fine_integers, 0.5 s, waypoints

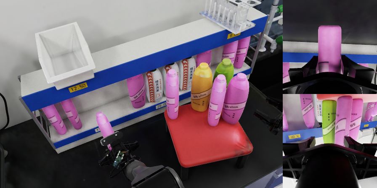R 242 -186 251, 92 40 3, -40 92 0, 71. L 429 337 102, 80 7 -60, -9 100 0, 44. Camera -99 369 905, 67 -22 -71, -41 -91 -10
24235,-18622,25090,-3145,15131,3295,7073,42888,33700,10154,-1044,22063,476,4386

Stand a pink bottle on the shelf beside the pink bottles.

23766,-16199,23185,-3999,15714,3808,7186,45587,35455,11888,-1314,21417,683,3320
